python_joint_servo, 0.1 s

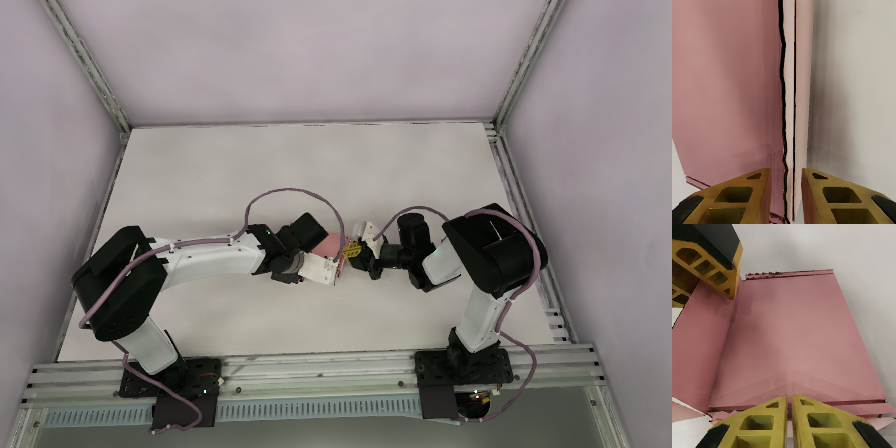R joints 22 101 20 49 -45 -22, 263 -73 53, 29 88 -38, 94 -33 -4, 0. L joints -54 95 55 -29 -15 57, 243 42 60, 41 -13 -91, -86 29 -43, 13. Camera -179 -23 900, 53 -3 -85, -4 -100 1
right.servo_j([0.380, 1.761, 0.347, 0.851, -0.790, -0.392])
right.gripper.move(0.000)
left.servo_j([-0.942, 1.661, 0.966, -0.510, -0.259, 0.995])
left.gripper.move(0.013)

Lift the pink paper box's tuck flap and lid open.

right.servo_j([0.379, 1.747, 0.357, 0.851, -0.796, -0.402])
left.servo_j([-0.942, 1.661, 0.967, -0.511, -0.259, 0.992])
left.gripper.move(0.000)
